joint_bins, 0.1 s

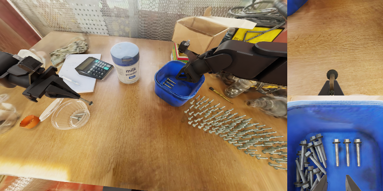R joints -80 50 94 -121 -80 -19 52, 510 -120 113, 32 41 -85, 79 -61 1, 20. L joints 77 -83 -88 110 58 -67 -8, 359 259 151, -9 -80 -59, -99 12 0, 4. Torso joints 124. Base. Camera 218 26 410, 52 2 -85, 6 -100 1

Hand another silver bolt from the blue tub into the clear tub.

131 126 130 131 131 128 126 50 128 123 129 126 120 124 135 0 128 128 128 128
